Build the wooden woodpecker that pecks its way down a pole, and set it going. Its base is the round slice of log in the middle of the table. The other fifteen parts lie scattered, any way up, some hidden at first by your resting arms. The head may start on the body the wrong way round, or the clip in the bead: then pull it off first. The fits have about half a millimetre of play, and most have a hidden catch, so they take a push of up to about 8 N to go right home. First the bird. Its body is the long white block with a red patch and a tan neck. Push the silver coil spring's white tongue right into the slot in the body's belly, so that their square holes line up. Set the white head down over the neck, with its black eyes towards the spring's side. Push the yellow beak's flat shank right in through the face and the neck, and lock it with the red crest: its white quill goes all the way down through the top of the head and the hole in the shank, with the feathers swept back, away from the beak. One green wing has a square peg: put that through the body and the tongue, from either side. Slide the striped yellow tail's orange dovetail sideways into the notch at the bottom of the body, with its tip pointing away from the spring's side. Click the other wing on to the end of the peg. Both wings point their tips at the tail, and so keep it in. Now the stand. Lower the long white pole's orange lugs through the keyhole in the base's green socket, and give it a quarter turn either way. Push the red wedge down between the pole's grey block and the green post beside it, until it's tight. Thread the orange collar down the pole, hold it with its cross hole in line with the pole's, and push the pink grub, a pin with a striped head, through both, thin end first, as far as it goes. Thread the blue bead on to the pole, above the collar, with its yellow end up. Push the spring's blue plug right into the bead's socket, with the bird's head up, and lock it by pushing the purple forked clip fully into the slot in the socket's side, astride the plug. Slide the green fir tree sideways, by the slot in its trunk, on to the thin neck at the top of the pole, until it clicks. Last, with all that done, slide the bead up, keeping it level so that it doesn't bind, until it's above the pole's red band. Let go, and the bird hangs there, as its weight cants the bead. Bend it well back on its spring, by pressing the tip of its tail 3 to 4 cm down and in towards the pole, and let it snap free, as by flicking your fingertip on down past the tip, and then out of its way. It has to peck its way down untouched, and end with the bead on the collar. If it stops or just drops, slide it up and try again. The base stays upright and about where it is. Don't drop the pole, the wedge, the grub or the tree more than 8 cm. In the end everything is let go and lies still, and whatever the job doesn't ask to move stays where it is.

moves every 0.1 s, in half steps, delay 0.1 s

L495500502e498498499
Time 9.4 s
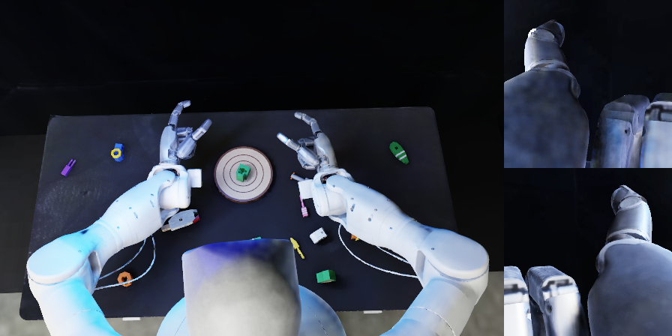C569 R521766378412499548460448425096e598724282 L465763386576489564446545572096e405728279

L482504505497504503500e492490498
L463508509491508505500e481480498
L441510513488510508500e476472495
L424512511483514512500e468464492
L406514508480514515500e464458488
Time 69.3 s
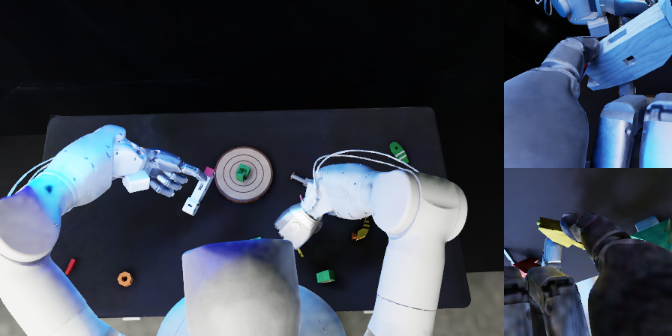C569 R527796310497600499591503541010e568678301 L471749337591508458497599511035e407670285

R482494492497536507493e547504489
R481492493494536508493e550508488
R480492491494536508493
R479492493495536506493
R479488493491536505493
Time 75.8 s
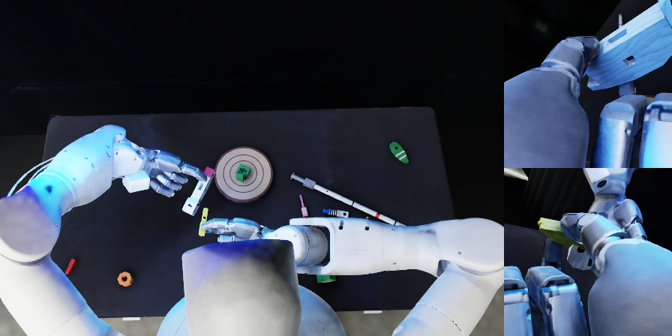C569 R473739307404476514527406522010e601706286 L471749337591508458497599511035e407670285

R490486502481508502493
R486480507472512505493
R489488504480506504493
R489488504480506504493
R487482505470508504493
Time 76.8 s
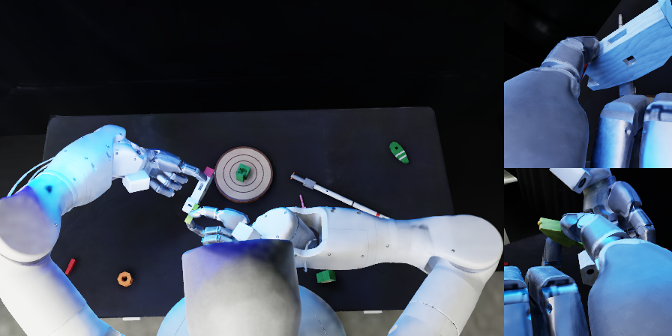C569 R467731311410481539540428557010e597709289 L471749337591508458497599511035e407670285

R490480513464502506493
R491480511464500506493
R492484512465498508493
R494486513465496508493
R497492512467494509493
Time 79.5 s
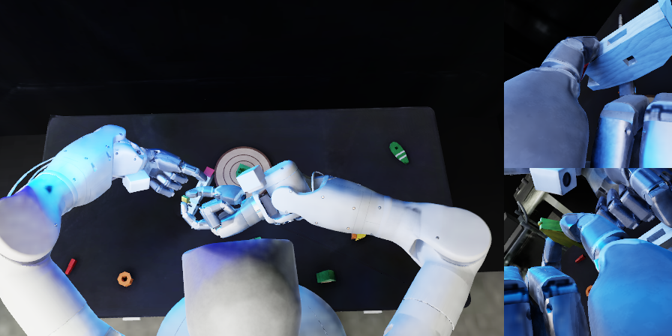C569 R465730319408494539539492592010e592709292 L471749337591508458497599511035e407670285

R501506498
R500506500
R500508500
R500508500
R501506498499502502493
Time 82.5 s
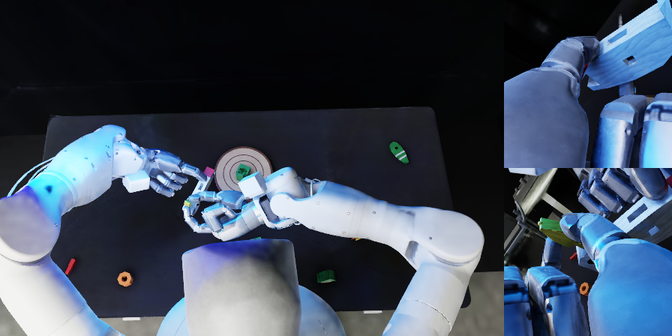C569 R465739319408494540540494591010e591713291 L471749337591508458497599511035e407670285

R500508500
R499508502
R500504500
R500504500
R500506500e500514496
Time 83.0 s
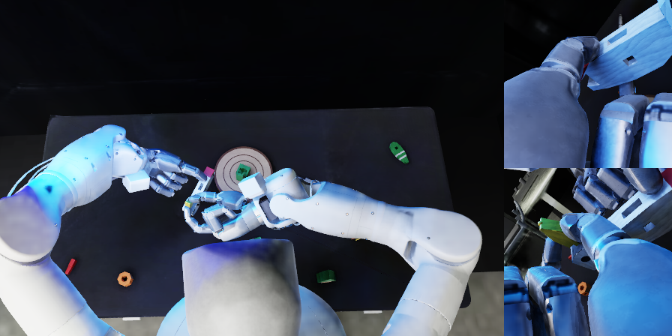C569 R465740320408494540540494591010e591714291 L471749337591508458497599511035e407670285

R500508500e500516496
R499508502
R499508502
R502510501
R502510501
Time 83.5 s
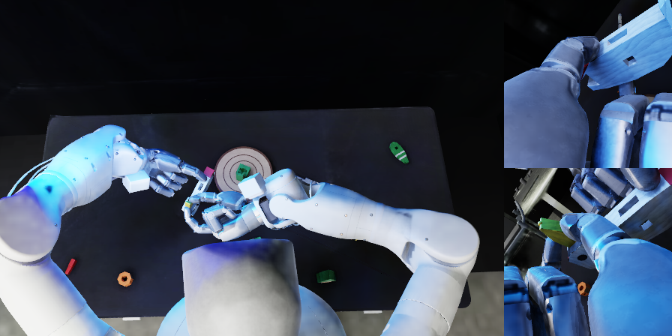C569 R465742320408493540540494591010e591716291 L470749337591508459496599511035e407670285

R502512501
R502510501
R502508501
R502508501
R502508501
R501508503
R501508503
R502506501
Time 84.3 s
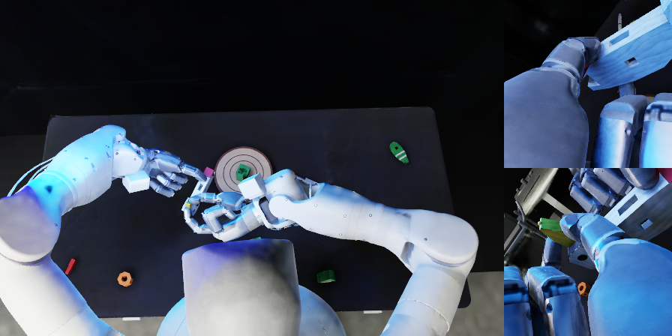C569 R464742320408493539540494592010e591717291 L470749337591508459496599511033e407670285

R502506501
R504508502
R504508502
R502506501
R502506501
R502508501
R502502501
R502496501
R502496501
R502498501
hold
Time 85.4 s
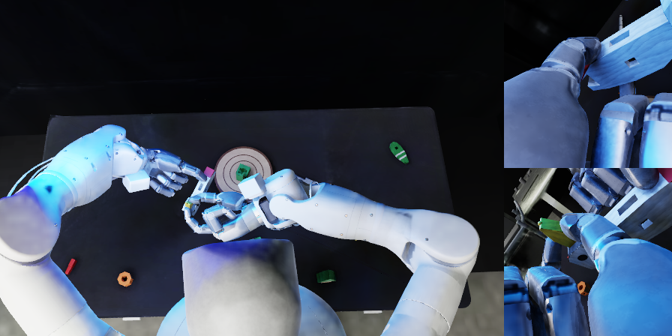C569 R465742320408494540540494591010e591716291 L471748337591507458497599511033e407670285

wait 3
R500498500498500499520
R500498500498500499520
R500500500500500500512
hold
hold
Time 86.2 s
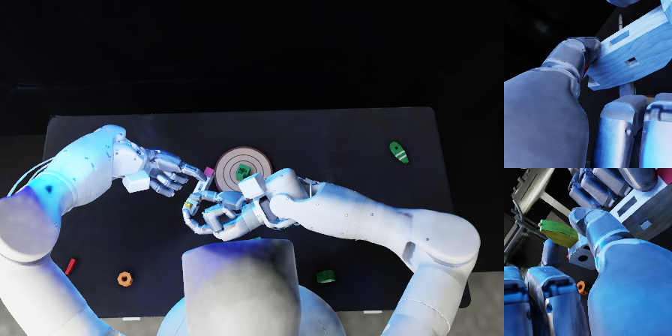C569 R465742320408494540540494591024e591716291 L471749337591508458497599511033e407670285

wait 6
R511502496502500501500 L500502500
R522504490504500500500 L500502500500498500490
R527504490505500498500 L500502500
R526504492505500498500 L502502501498498499490e517490506
R526504492505500498500 L502504501e521488507
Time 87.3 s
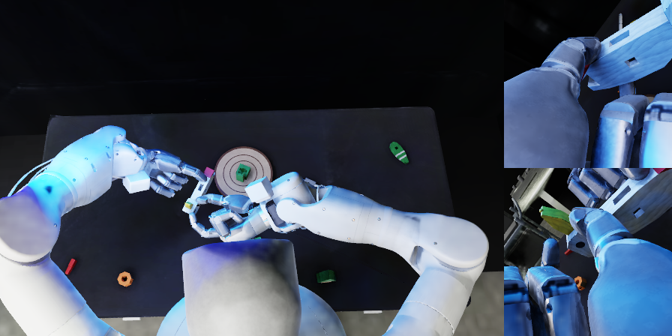C569 R469742318408494539540491591024e595715288 L471749337591507459497599511033e407670285

R520502496
R515508500517500492534 L500504500498496499490
R514516502531498486534 L502506501497494501490
R515520507535498485515 L503508499497496501490
R515520507534498487500 L503508499497496501490e515494507
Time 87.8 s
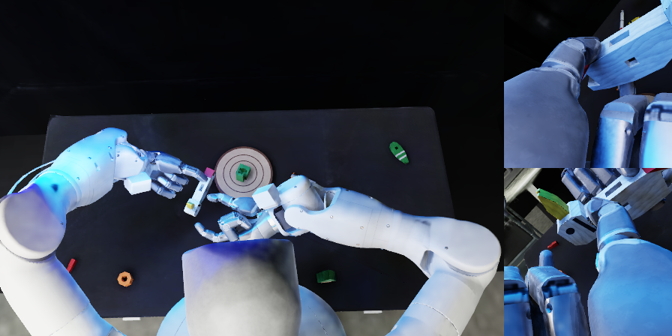C569 R474745317407494537537473589056e599713286 L471750337592507462496600509033e410669286

R514520508534498487500 L500510500496494500490e516492508
R513522510534498487500 L502508501
R508512506520500494500 L503504499
R508512506520498494500 L503504499497496501490
R511520509531496490500 L502506501497494501490
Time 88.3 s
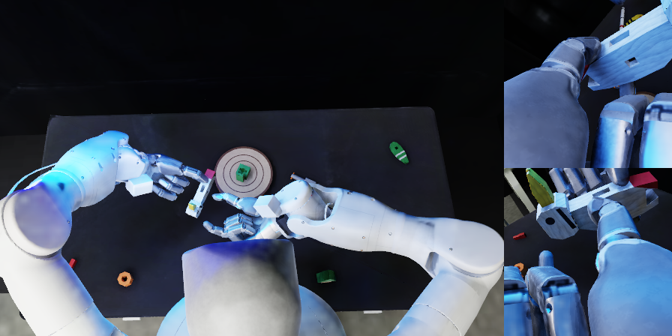C569 R477750319406493533532447578057e600711286 L471752337593506465496600506033e412668287

R507512508520498494500 L500506500
R507512510520498494500 L500506500497498501490e513496506
R510520511530496492500 L500506500497496501490e515496507
R507512508520496494500 L502502501
R507512508520496494500 L502506501498498499490
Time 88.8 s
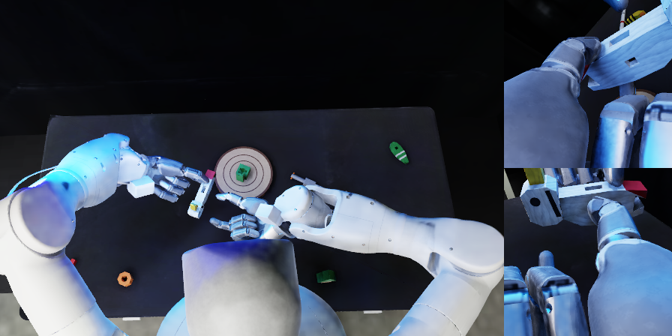C569 R479755321404493529525428564057e600710286 L471754337594506467495600504033e413668288

R510520511530494492500 L502508501496496500490
R507514510522498495500 L503504499
R507512510522496495500 L501506498
R508518512532492493500 L500508500497496501490
R505510509520496496500 L500506500e512496503
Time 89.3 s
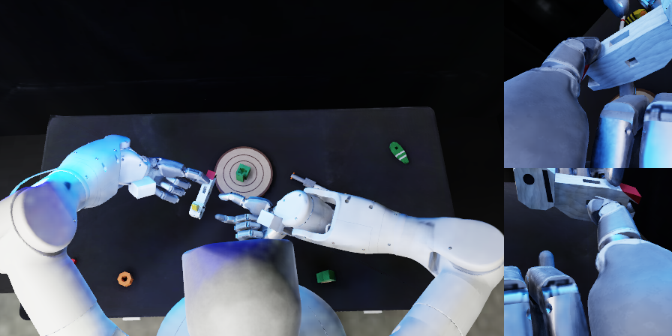C569 R481759323403493522517413547057e600709286 L472755337595506469494600502033e414668288

R506512507520496496500 L503506499498496499490e514494504
R509518513531492494500 L504506500498496499490
R509520515536490494500 L502508501497496501490
R509520513536490493500 L500508500497496501490
R509518513536490493500 L501510498497496501490
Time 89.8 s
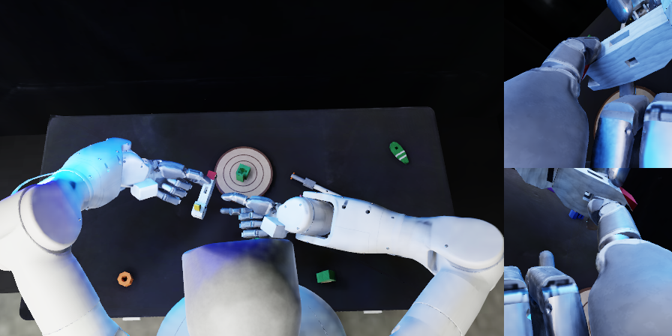C569 R483764326401493513509403522057e600709287 L472757337596505473494600499033e416668289

R508518512536488494500 L500510500496494500490
R508518512534488494500 L502508501496494500490
R508516512534488494500 L503508499497496503490e515496507
R508514510533486495500 L501510498497496501490e516496508
R507514510533486495500 L502508501497496501490
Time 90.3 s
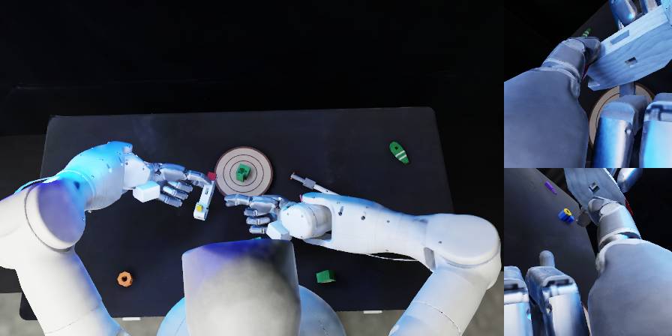C569 R486769329400498500502401490057e598708288 L472759337597505477493600496033e417668290

R507514510536486494500 L502508501496496500490
R506512507536486494500 L503508499496496500490
R506512507533486495500 L501508498497496501490
R506512507533484495500 L501510498497496501490
R506510505533484495500 L502510501496494500490
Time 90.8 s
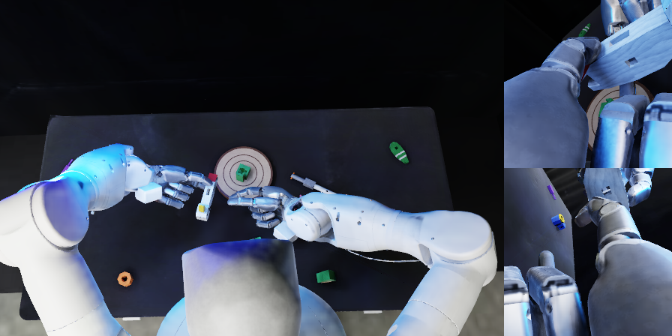C569 R488773331401505486501409459057e596708289 L473761337598505480493599492033e418669291

R505508504533484495500 L502508501496494500490
R505508503534482494500 L503508499e515498505
R504508502533482495500 L503508499497496501490e517498506
R504506502533482495500 L502508501497494501490
R504506500531482494500 L500508500497494501490
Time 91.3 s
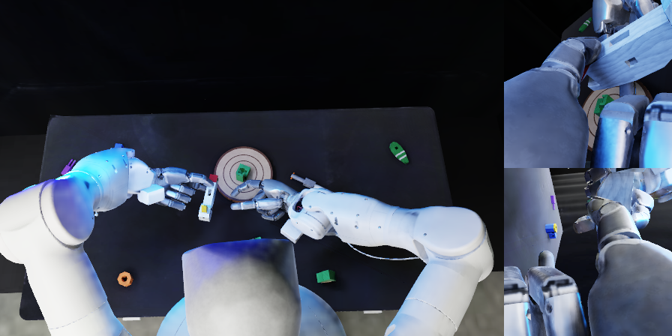C569 R489776331405517473506426433057e594707291 L473763337599505485493599489033e420669292

R505506498531482494500 L500510500496496500490
R504504495533482495500 L502510501496496500490
R504504495533480495500 L503508499497496501490
R504504495531480494500 L501508498497496501490
R505502494530480496500 L502508501497494501490
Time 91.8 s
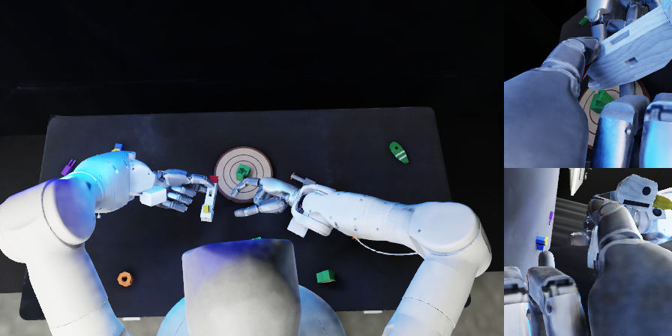C569 R490778330412532464516449415057e592705293 L473765337599505488493599486033e421670292

R504502491530480496500e501500498 L502508501496494500490e515500507
R504502491531480494500e503500497 L502508501e515500507
R507500490531480494500 L503510499497496501490
R506500487530478496500 L501508498497494501490
R504500486528478495500 L500508500497496501490
